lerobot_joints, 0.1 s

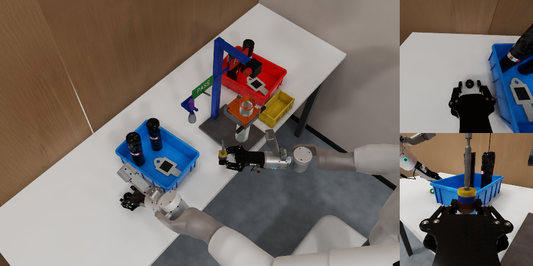R joints 20 -1 -36 -53 11 -24 10, 535 102 79, 76 65 -1, 65 -76 0, 30. L joints -49 29 49 -38 -64 19 11, 682 396 36, 75 13 -64, 17 -99 0, 47. Camera 168 610 1183, 37 -40 -84, -73 -68 0
{"right_j1.pos": 19.5, "right_j2.pos": -0.8, "right_j3.pos": -36.2, "right_j4.pos": -52.9, "right_j5.pos": 11.3, "right_j6.pos": -23.6, "right_j7.pos": 10.0, "right_grip.pos": 41, "left_j1.pos": -48.7, "left_j2.pos": 28.8, "left_j3.pos": 49.2, "left_j4.pos": -37.8, "left_j5.pos": -64.3, "left_j6.pos": 19.5, "left_j7.pos": 10.5, "left_grip.pos": 65}

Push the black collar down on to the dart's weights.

{"right_j1.pos": 19.5, "right_j2.pos": -0.8, "right_j3.pos": -36.2, "right_j4.pos": -52.9, "right_j5.pos": 11.3, "right_j6.pos": -23.6, "right_j7.pos": 10.0, "right_grip.pos": 0, "left_j1.pos": -50.2, "left_j2.pos": 26.7, "left_j3.pos": 50.0, "left_j4.pos": -32.9, "left_j5.pos": -63.4, "left_j6.pos": 17.9, "left_j7.pos": 8.5, "left_grip.pos": 67}
